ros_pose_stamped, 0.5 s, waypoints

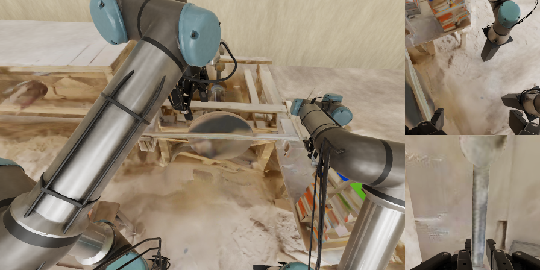R 564 -525 90, -35 1 -94, 5 -100 -2, 24. L 362 66 533, -13 -22 -97, -91 42 2, 88. Camera -71 37 896, 68 2 -73, 4 -100 1
right_pose: {position: {x: 0.5645, y: -0.5249, z: 0.0897}, orientation: {x: -0.984, y: -0.024, z: 0.178, w: 0.007}}
right_gripper: {position: 0.0242}
left_pose: {position: {x: 0.3620, y: 0.0656, z: 0.5330}, orientation: {x: 0.536, y: -0.834, z: 0.059, w: 0.114}}
left_gripper: {position: 0.0876}

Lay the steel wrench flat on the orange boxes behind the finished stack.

right_pose: {position: {x: 0.5562, y: -0.5256, z: 0.1931}, orientation: {x: -0.970, y: 0.170, z: 0.170, w: 0.031}}
right_gripper: {position: 0.0002}
left_pose: {position: {x: 0.3621, y: 0.0656, z: 0.5331}, orientation: {x: 0.536, y: -0.835, z: 0.059, w: 0.114}}
